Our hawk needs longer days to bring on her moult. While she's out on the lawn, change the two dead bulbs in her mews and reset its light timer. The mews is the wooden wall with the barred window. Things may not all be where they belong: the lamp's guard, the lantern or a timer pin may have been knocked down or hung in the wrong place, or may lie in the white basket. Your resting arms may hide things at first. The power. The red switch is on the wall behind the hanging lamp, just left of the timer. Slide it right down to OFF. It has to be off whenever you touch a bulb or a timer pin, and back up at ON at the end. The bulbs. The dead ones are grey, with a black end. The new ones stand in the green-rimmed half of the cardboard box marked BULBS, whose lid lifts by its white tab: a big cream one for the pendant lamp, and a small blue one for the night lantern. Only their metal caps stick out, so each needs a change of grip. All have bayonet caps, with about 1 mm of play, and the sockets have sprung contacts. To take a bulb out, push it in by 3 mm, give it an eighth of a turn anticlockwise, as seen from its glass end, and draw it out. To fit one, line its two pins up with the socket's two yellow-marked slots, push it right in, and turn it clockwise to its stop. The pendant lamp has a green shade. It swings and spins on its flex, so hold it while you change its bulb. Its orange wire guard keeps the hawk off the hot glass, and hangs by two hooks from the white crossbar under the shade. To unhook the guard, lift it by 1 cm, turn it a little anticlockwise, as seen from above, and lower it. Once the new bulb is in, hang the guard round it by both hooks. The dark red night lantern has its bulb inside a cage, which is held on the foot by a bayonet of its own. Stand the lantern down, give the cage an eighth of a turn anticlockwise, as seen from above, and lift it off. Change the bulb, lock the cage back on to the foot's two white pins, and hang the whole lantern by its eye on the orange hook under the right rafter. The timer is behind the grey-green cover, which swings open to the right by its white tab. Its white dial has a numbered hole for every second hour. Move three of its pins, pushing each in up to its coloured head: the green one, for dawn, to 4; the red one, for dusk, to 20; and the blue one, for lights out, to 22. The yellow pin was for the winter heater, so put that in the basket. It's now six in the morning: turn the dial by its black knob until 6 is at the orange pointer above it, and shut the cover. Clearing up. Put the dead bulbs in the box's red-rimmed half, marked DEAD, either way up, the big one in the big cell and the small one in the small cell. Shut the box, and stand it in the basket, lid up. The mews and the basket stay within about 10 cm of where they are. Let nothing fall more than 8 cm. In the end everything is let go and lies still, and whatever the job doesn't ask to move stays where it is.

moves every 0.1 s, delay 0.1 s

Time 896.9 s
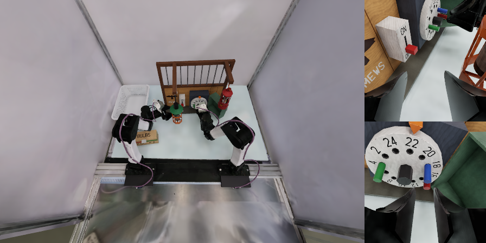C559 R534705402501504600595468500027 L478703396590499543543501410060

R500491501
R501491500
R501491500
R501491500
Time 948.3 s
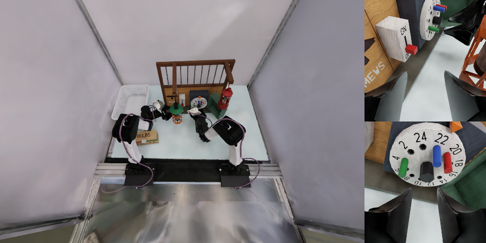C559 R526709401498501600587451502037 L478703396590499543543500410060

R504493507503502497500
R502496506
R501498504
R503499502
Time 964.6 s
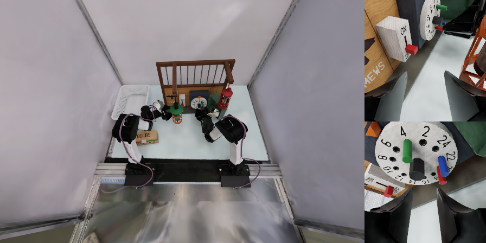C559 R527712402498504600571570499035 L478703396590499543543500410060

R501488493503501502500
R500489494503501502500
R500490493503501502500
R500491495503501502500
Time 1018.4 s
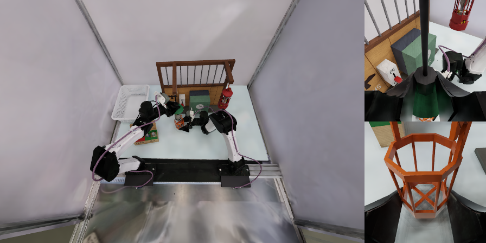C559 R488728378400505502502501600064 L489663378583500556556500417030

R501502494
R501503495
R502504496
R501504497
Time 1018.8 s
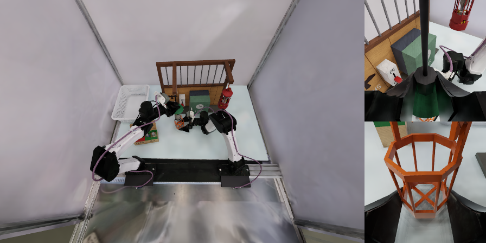C559 R488728377400504500500498600064 L489663378583500556556500417030

R501502498
hold
hold
hold
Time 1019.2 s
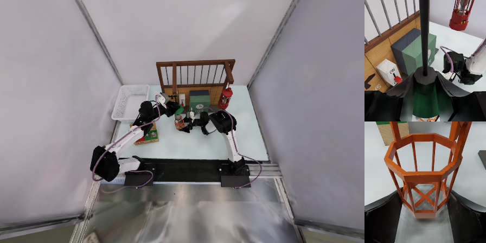C559 R488728376400504500500499600064 L489663378583500556556500417030

hold
R510500501
R521500501
R531499501499501499490
R536496501500501499490
R540488491496507495490
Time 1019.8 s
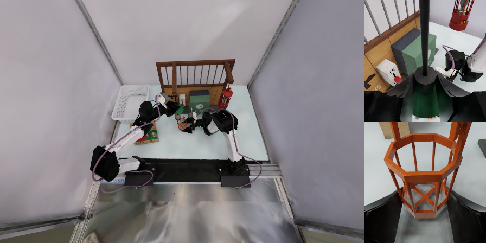C559 R495731376400506502502502600064 L489663378583500556556500417030

R543479480491511491490
R549474471485518486490
R551473473482523482490
R552482477477527479490
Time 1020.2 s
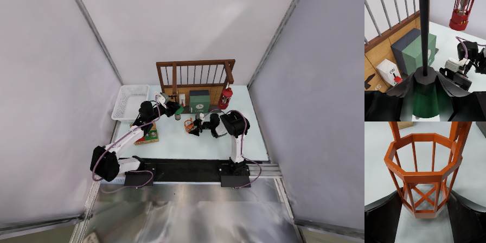C559 R508725369402514512513511599064 L489663378583500556556500417030

R552492477472529476490
R550501480468530475490
R548508479464531474490
R546510480463531474490
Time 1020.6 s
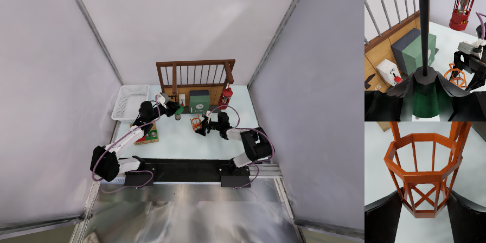C559 R523715363414537534544522587064 L489663378583500556556500417030

R543505484463532475490
R541498480468529478490
R540496471472527481490
R541499454477522484490
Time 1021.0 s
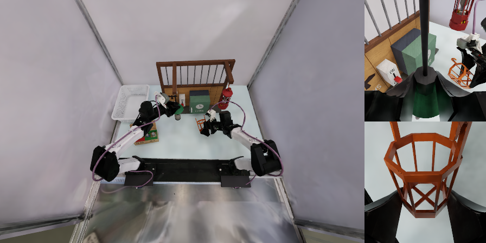C559 R532716360431561540567532567064 L489663378583500556556500417030

R542500443481518487490
R548500445483517487490
R554507446481518487490
R565514457475522483490
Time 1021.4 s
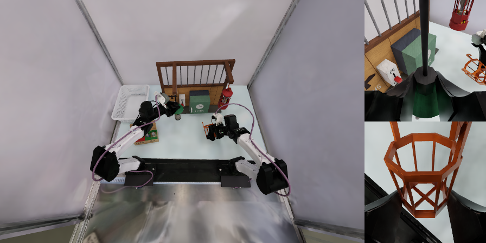C559 R546712346448574543582531548064 L489663378583500556556500417030

R571517465471525481490
R576513474469525478490
R577504484471525477490
R572499496474522478490
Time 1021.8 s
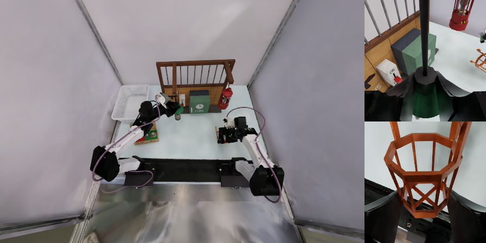C559 R564718340469589533595526517064 L489663378583500556556500417030

R567498502476520479490
R551496519481516482490
R538494536485513484490
R523495546489510488490
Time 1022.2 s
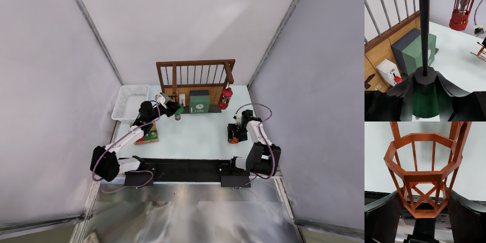C559 R582720344490598514599511493064 L489663378583500556556500417030

R515497548492510490490
R507503533495507492490
R503507521497506494490
R502511509499504496490
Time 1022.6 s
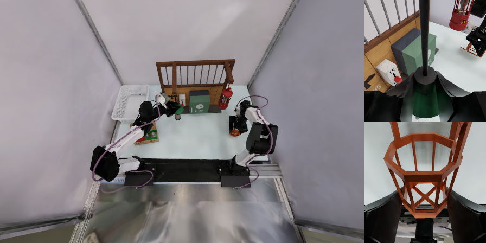C559 R587722357498600507599503486064 L489663378583500556556500417030

R502514505499504497490
R502515503500503497490
R501517498498502497490
R500516495497502497490
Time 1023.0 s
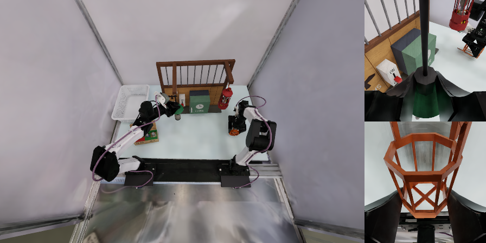C559 R588727360499600508599502484064 L489663378583500556556500417030

R500513496498502498490
R500508496498502498490
R500504496498501498490
R500501496497501498490
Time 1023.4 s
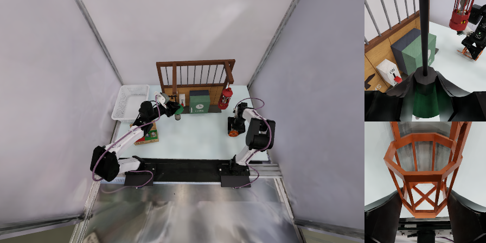C559 R588730360500600508599501483064 L489663378583500556556500417030

R499501495497501498490
R499501494497501498490
R499500494497501498490
R499500494497501498490
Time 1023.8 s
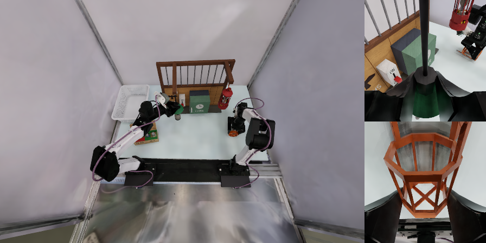C559 R588731361500600508599501483064 L489663378583500556556500417030

R499500494497501499490
R500500494
R500500495
R500500496
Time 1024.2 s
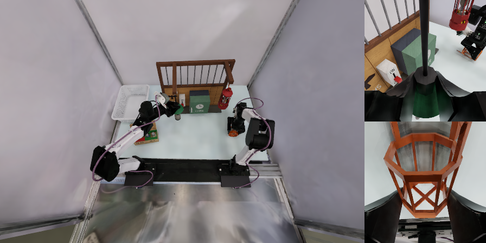C559 R588731360502600507598499483064 L489663378583500556556500417030

R500500497
hold
hold
hold
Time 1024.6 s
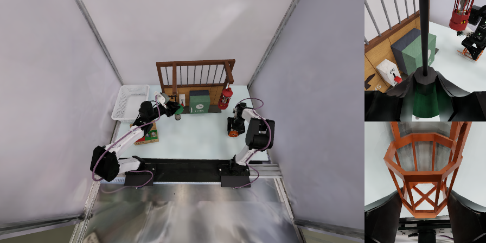C559 R588731359502600506598499482064 L489663378583500556556500417030

hold
R500500500500500500521 L500500500500500500517
R500500500500500500521 L500500500500500500516
R500500500500500500520 L500500500500500500516
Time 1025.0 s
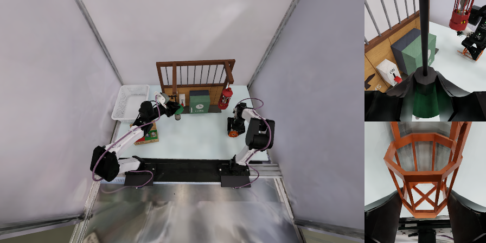C559 R588731359502600506598499482073 L489663378583500555555500417037

L498500502
L497500503
L497500504500497500500
L497500503
L498500503
L498500502
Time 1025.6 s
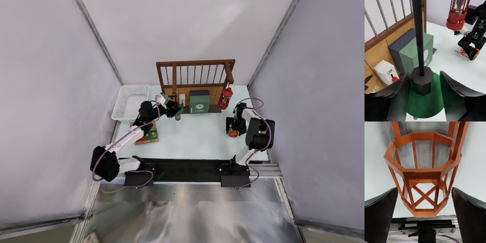C559 R588731359502600506598499482084 L490663377584500554554500416045

R500487500 L498500502500494500500
R499474499 L498500502500491500500
R499463495502499501500 L498500501500488499500
R499453497505498501500 L498499500500487499500
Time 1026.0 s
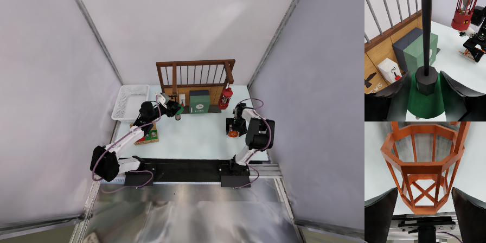C559 R587729356501600501598499482084 L489664378580500560560500420045

R499453484511494504500 L497496500501486499500
R496459469514490507500 L495495502501485499500
R490469459518484512500 L495496502500488499500
R483479453519480515500 L495498501500492499500
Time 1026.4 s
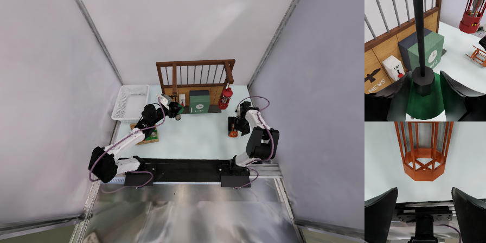C559 R587718351500599511599502486084 L489663378574500568568500426045

R468484472522474519486 L496499501500495500500
R456484491525471521486 L498499499
R446483508527468523489 L500498497
R440482515529468524500 L501497496
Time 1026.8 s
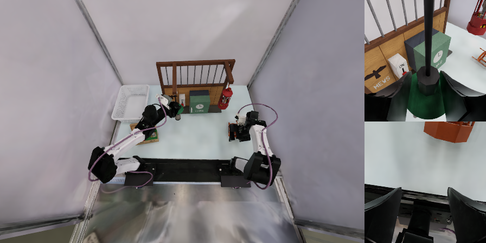C559 R580714340482595527598517506070 L488663379569500572572500431045

R437480520531467524500 L501497496500501499460
R436477523534468525500 L500498497500501499460
R437474524535468525500 L500499499500501500466
R437472525536469526500 L500499499500501500471
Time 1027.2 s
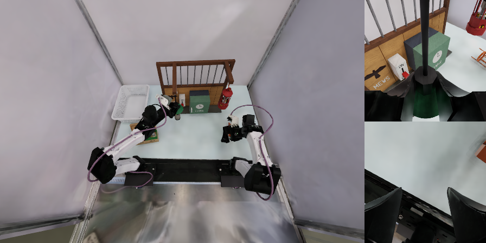C559 R564712341455581538588531537070 L488663379569500572572500431029

R437469525537469526500 L500499499500501500471
R436467524537469526500 L500499500500500500471
R437464523538469527500
R437461523538469527500
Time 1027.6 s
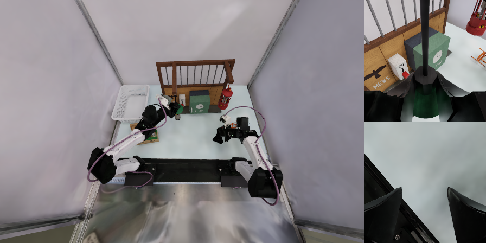C559 R548709345430560540567534566070 L488663379569500572572500431029

R437459523538470528500 L500499499500504500490
R437456523537471527500 L501500499500508500490
R436451525534474525500 L502499498500512500490
R436443528531478522500 L504500496500516500490
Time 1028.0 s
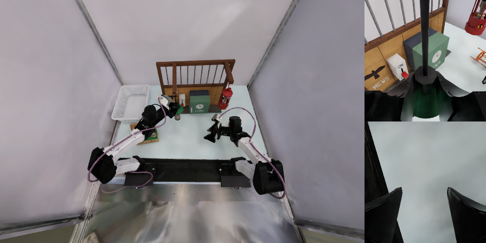C559 R531706350411534531540526588070 L488663378571500570570500429029

R441444536529482520500 L504500497501517500490
R447443545528485518500 L505499497501517500490
R458453558527487517500 L506499499501513500490
R466465561526488516500 L506499500500509500490
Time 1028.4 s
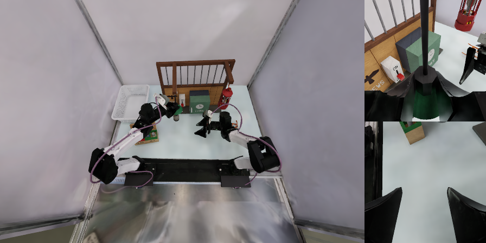C559 R515702359404518520523518596070 L488663378579499561561500421029

R467473548523489514500 L506499500500506500490
R465475534520491511500 L506499501500505500490
R459469519519492509500 L506499501500505501490
R454465512517494508500 L506499501500504501490
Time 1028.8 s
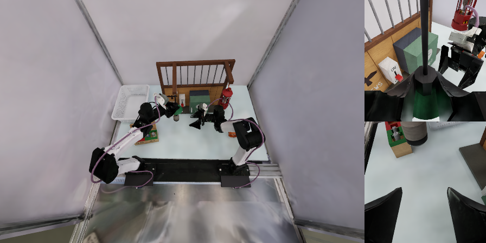C559 R506703373402509515516511598070 L488663377581499558558499419029

R466469509514497507500 L506499501500504501490
R481476509510500505500 L504499501
R493479510509501505500
R496479511508501504500
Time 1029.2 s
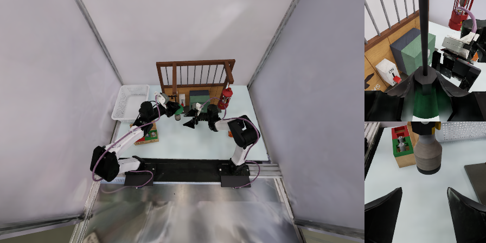C559 R497700373401506509509505599070 L489663378583500556556499417029

R496479510508500505500
R496479510508500504500
R497481509508500504500
R498487505505500503500
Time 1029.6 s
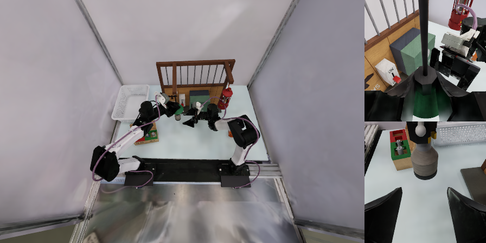C559 R496696375401503510510501600070 L489663378583500555555499417029

R500494502503500501500
R501498501
hold
hold
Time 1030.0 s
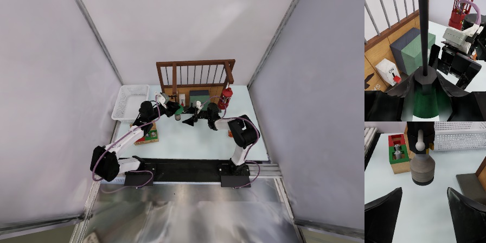C559 R495695376400501510510498600070 L489663378583500556556499417029

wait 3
R493501500499498500500
R486500499499495500500
R480500499499495500500
R477505497498495499500
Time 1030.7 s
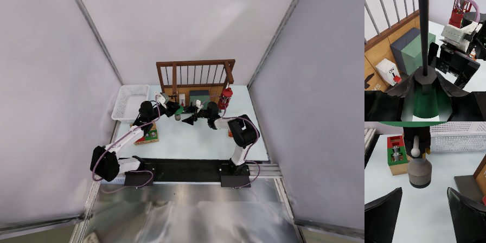C559 R494693378400500510510497599070 L489663378583500556556500417029

R482509493497495499500
R483509492497496499500
R486508494497498499500
R485506495498498499500
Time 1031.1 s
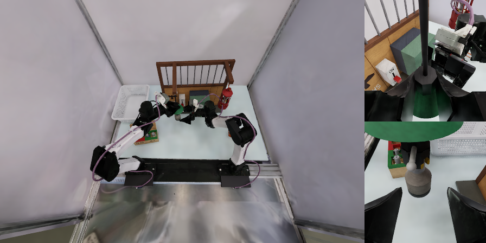C559 R490694378400501506506497600070 L489663378583500556556500417029

R487505495
R487506497
R488508497497500499500
R486508497497500499500
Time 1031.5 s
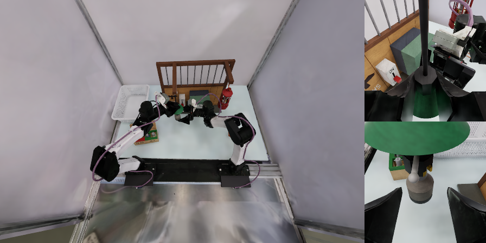C559 R488693377400500505505497600070 L489663378583500556556500417029

R486508497497500499500
R489507497
R492506497
R494506497
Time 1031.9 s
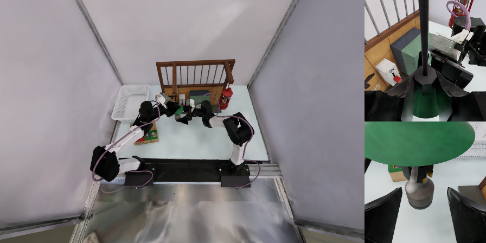C559 R485693377400501505505497600070 L489663378583500556556500417029

R494506497
R494506496
R494506496
R495506496
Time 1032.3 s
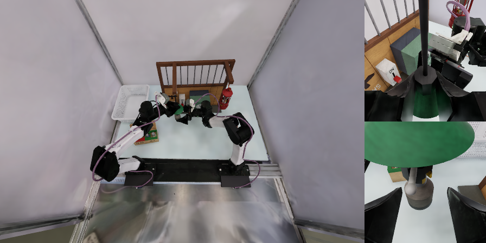C559 R485694377400501505505497600070 L489663378583500556556500417029

R497505498
R500502500
hold
hold
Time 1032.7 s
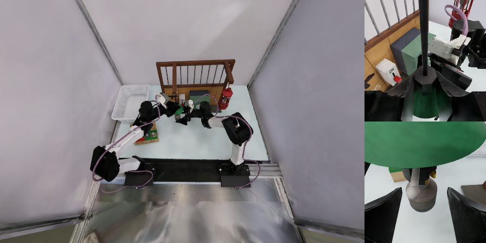C559 R484695376400502505505499600070 L489663378583500556556500417029

hold
R499500499
R498500498
R498500498500500500460
R498500497500500500460
R498500498500500500460
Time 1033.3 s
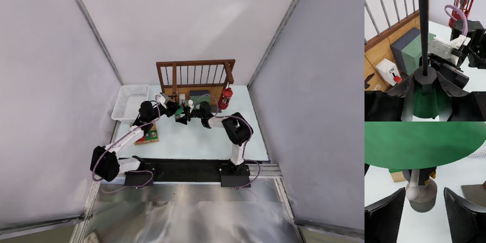C559 R484695376400502505505500600050 L489663378583500556556500417029

R499500498500500500460
R499500498500499500460
R499500498500499500460
R499498498
